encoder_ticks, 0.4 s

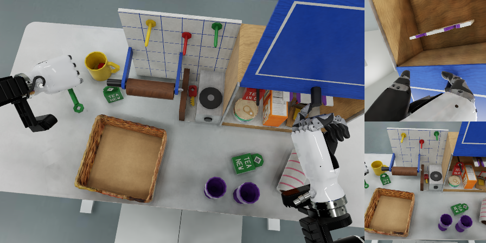R joints -11 -33 76 131 129 11 -1, 403 -260 259, 89 -43 -11, 45 86 25, 48, tips -3 132 204, -1 183 211, -19 118 166, -41 124 160, -62 131 156. L joints -77 59 16 -73 127 13 -18, 474 349 60, 23 17 -96, 58 -81 0, 12, tips 13 124 200, 15 158 215, 27 115 170, 49 119 164, 70 124 158. Camera 176 0 757, 32 3 -95, 13 -99 1
1918,1678,2908,3539,3513,2169,2038,48,-3,132,204,-1,183,211,-19,118,166,-41,124,160,-62,131,156,1177,2721,2228,1218,3490,2193,1842,12,13,124,200,15,158,215,27,115,170,49,119,164,70,124,158

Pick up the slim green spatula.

1918,1679,2909,3539,3512,2168,2039,46,-3,132,204,-1,183,211,-19,118,166,-41,124,160,-62,131,156,1173,2725,2227,1217,3487,2194,1839,0,13,124,200,15,158,215,27,115,170,49,119,164,70,124,158
